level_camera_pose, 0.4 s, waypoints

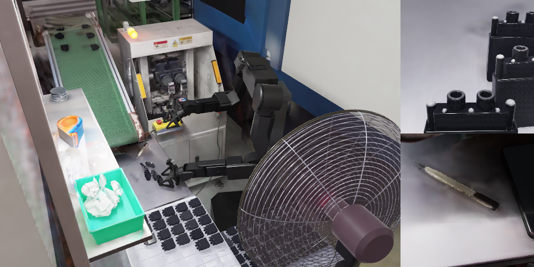R -201 1136 1757, -78 57 -25, -31 0 95, 69. L -201 1256 1408, -91 40 6, 6 -1 100, 76. Camera 1235, 0 56 83, 100 0 0
R450784689422557475469500595069 L450814602409540506506499600076

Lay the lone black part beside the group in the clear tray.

R450784689422557475469500595070 L449816602409541505506499600038
